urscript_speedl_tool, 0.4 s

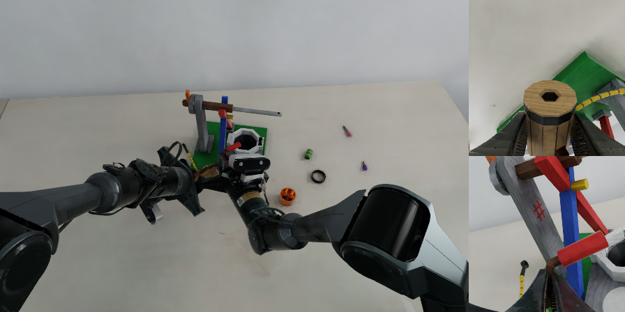R -26 599 401, -40 20 90, 87 39 30, 5. L -92 634 365, 33 81 49, -52 -28 81, 35. Camera 714, 0 83 56, 100 0 0

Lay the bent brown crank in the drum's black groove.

speedl(in_tool([-0.007, 0.007, 0.004, 0.00, 0.00, 0.00]), a=5) # right
rq_move(255) # right
speedl(in_tool([0.002, -0.003, 0.002, 0.00, 0.00, 0.00]), a=5) # left
rq_move(194) # left
